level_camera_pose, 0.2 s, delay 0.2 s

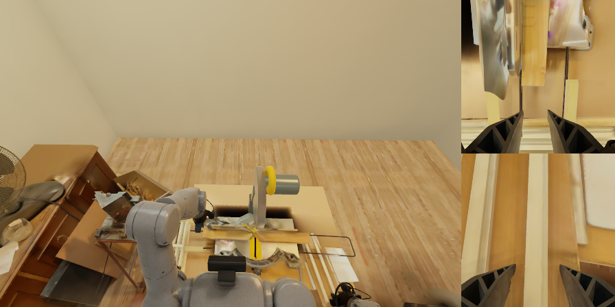R 496 1217 140, -6 91 42, 99 0 12, 37. L -170 1006 407, 0 100 1, -2 1 -100, 20. Camera 1239, -1 75 66, 100 2 0
R624804285494591542599500512037 L457752352500600501498501400020

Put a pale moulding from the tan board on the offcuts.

R624804285494591542599500512032
